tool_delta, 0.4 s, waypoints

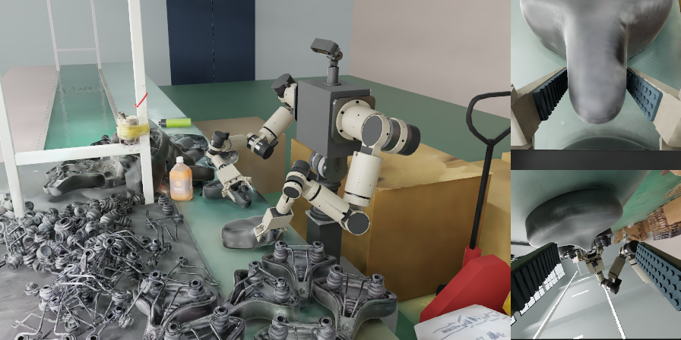R -47 763 1773, 48 32 -82, 87 -33 38, 76. L 43 804 1494, -23 81 54, 93 1 38, 59. Camera 884, 0 34 94, 100 0 0

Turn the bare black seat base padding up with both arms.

R500500500500500500499 L496499503499499501489
